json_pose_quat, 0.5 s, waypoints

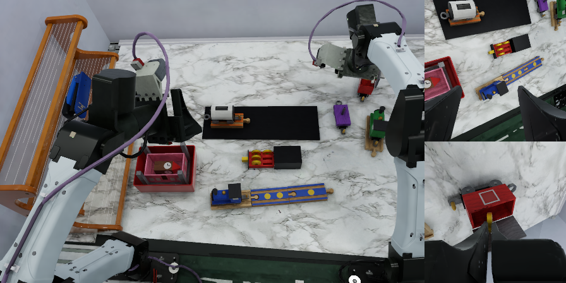R 539 -292 80, 38 -11 -92, 90 -20 39, 5. L 250 169 261, 65 -47 -61, -26 -88 40, 70. Camera -128 5 865, 49 14 -86, 8 -99 -12
{"right": {"position": [0.539, -0.292, 0.080], "rotation": [0.164, 0.766, 0.611, 0.116], "gripper": 0.005}, "left": {"position": [0.250, 0.169, 0.261], "rotation": [0.242, 0.895, -0.043, 0.372], "gripper": 0.070}}

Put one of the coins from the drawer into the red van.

{"right": {"position": [0.542, -0.289, 0.070], "rotation": [0.166, 0.768, 0.605, 0.128], "gripper": 0.000}, "left": {"rotation": [0.241, 0.895, -0.043, 0.372]}}
